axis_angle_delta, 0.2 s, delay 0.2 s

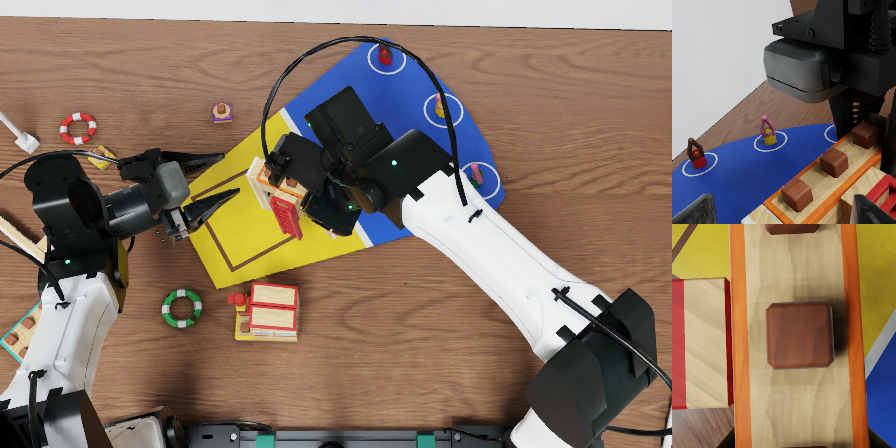R 324 44 179, 24 37 -90, 91 -41 7, 31. L 324 162 246, 44 -89 -6, -88 -42 -20, 46. Camera 15 40 893, 36 -3 -93, 0 -100 3

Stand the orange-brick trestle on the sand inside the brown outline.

right position: -0.2 12.1 -1.7; rotation: 0.29 -0.01 -0.96 33.0; gripper: 0.0
left position: 1.1 12.6 2.9; rotation: 0.01 -0.04 1.00 20.8; gripper: 4.8
